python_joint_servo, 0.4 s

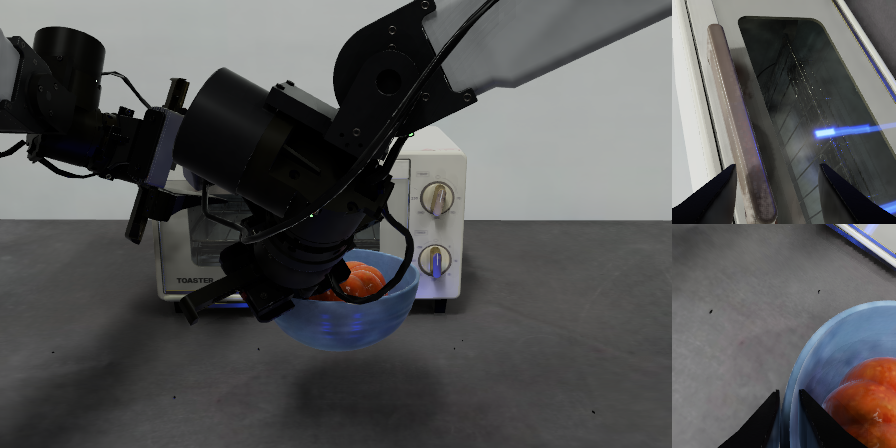R joints 83 98 71 -35 42 32, 164 74 131, 69 26 -67, 55 -80 25, 7. L joints -7 79 47 1 42 111, 367 139 183, 54 -75 -39, -25 30 -92, 37. Camera -343 30 339, 96 -2 -28, -2 -100 0
right.servo_j([1.452, 1.716, 1.238, -0.607, 0.728, 0.562])
right.gripper.move(0.007)
left.servo_j([-0.129, 1.376, 0.822, 0.025, 0.736, 1.929])
left.gripper.move(0.037)

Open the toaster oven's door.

right.servo_j([1.451, 1.627, 1.199, -0.710, 0.779, 0.647])
right.gripper.move(0.000)
left.servo_j([-0.169, 1.479, 0.896, 0.097, 0.684, 1.892])
